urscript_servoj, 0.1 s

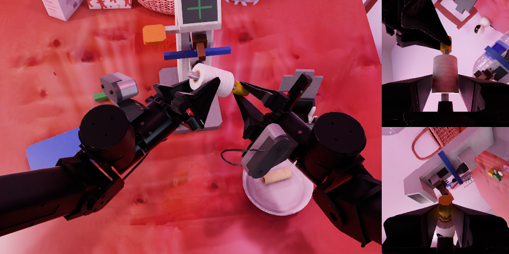R joints 29 79 30 45 -8 -53, 346 -80 213, 78 62 -7, -42 44 -79, 20. L joints -42 93 41 58 6 -39, 339 -20 245, 67 -74 11, 62 47 -62, 42. Camera 0 0 711, 48 1 -88, 2 -100 0
servoj([0.4985, 1.3703, 0.5225, 0.7813, -0.1457, -0.9323]) # right
rq_move(197) # right
servoj([-0.7333, 1.6213, 0.7213, 1.0057, 0.1085, -0.6894]) # left
rq_move(134) # left

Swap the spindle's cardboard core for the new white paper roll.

rq_move(255) # right
servoj([-0.7347, 1.6247, 0.7223, 1.0089, 0.1016, -0.6761]) # left
rq_move(70) # left
